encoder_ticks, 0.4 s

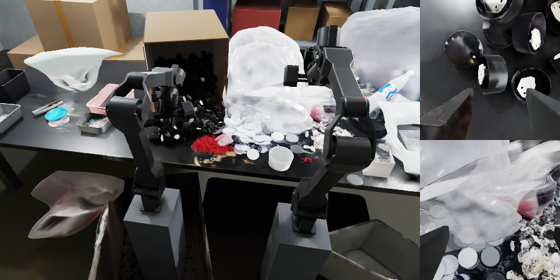R joints 1 70 74 -44 1 0, 354 -228 271, 75 -1 -66, 0 -100 2, 86. L joints -3 81 56 -51 -12 -34, 284 253 90, 24 21 -95, 55 -84 -4, 42. Camera -485 -30 714, 75 12 -65, 16 -99 0
2057,2848,2886,1545,2060,2045,86,2019,2973,2689,1463,1906,1663,42

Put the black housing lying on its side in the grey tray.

2057,2848,2886,1545,2060,2045,86,2012,3000,2690,1471,1888,1650,42
